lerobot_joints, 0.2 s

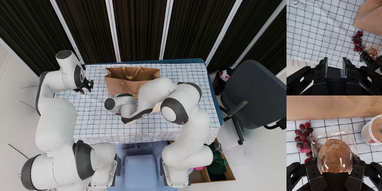R joints 0 24 49 -132 -63 137 60, 377 120 95, 33 -14 -93, -14 -98 10, 60. L joints 10 -29 2 -140 1 111 -50, 385 335 350, 0 0 -100, 28 -96 0, 32. Camera -128 -19 1227, 48 -1 -88, 0 -100 0
{"right_j1.pos": -0.2, "right_j2.pos": 23.8, "right_j3.pos": 49.0, "right_j4.pos": -132.2, "right_j5.pos": -62.8, "right_j6.pos": 137.4, "right_j7.pos": 59.6, "right_grip.pos": 71, "left_j1.pos": 9.9, "left_j2.pos": -29.0, "left_j3.pos": 2.3, "left_j4.pos": -140.4, "left_j5.pos": 1.2, "left_j6.pos": 111.4, "left_j7.pos": -49.8, "left_grip.pos": 37}

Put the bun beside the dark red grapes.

{"right_j1.pos": 3.8, "right_j2.pos": 22.3, "right_j3.pos": 49.6, "right_j4.pos": -133.2, "right_j5.pos": -60.3, "right_j6.pos": 133.1, "right_j7.pos": 68.2, "right_grip.pos": 71, "left_j1.pos": 9.9, "left_j2.pos": -29.0, "left_j3.pos": 2.3, "left_j4.pos": -140.4, "left_j5.pos": 1.2, "left_j6.pos": 111.4, "left_j7.pos": -49.8, "left_grip.pos": 38}
